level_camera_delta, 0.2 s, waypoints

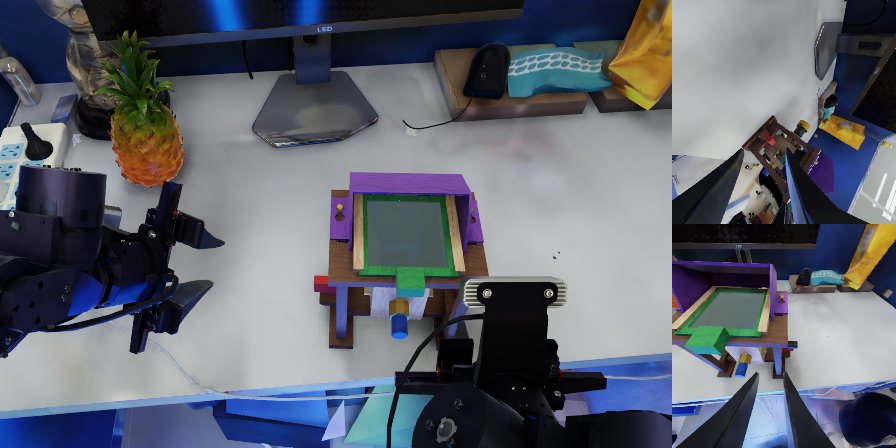R 134 458 222, 1 47 88, 100 0 0, 26. L -137 476 309, 46 70 54, 26 -69 67, 45. Camera 607, 0 80 61, 100 0 0

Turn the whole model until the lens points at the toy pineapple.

R510526504506501501501 L500500500500500500501
